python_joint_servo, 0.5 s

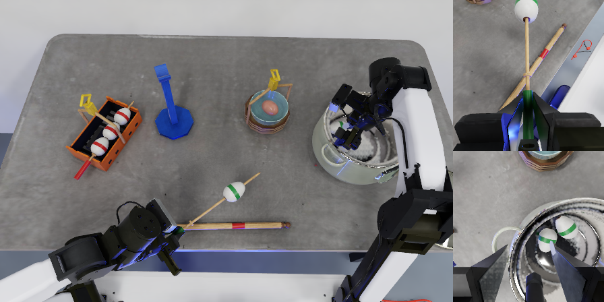R joints -5 111 111 -83 -11 -59, 393 -307 165, 10 17 -98, 82 -58 -2, 57. L joints -57 50 39 -39 -4 -2, 151 96 132, 37 -49 -78, -80 -60 0, 13. Camera -6 -1 852, 45 -1 -89, 1 -100 2
right.servo_j([-0.080, 1.936, 1.946, -1.451, -0.199, -1.038])
right.gripper.move(0.057)
left.servo_j([-0.998, 0.874, 0.685, -0.686, -0.064, -0.034])
left.gripper.move(0.013)

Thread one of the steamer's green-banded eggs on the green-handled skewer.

right.servo_j([-0.193, 2.072, 2.077, -1.488, -0.272, -0.974])
right.gripper.move(0.058)
left.gripper.move(0.000)
